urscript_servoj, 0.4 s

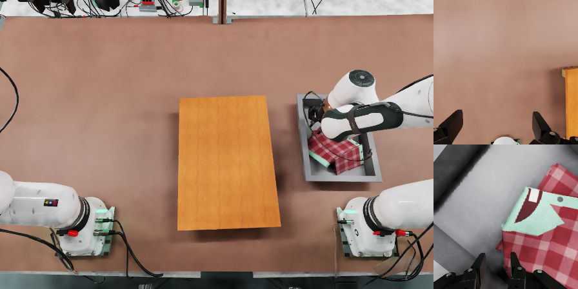R joints 5 -2 19 -161 4 160 67, 344 -377 63, 0 1 -100, -73 -69 0, 36. L joints -3 1 -2 -87 -2 82 1, 525 482 478, -11 -3 -99, -12 -99 4, 90. Camera -89 22 1038, 35 1 -94, 0 -100 -1
servoj([0.0868, -0.0345, 0.3240, -2.8146, 0.0764, 2.7916, 1.1618]) # right
rq_move(153) # right
servoj([-0.0540, 0.0142, -0.0328, -1.5131, -0.0332, 1.4228, 0.0241]) # left
rq_move(0) # left

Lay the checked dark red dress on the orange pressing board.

servoj([0.0725, -0.0220, 0.3193, -2.8462, 0.0709, 2.8336, 1.1441]) # right
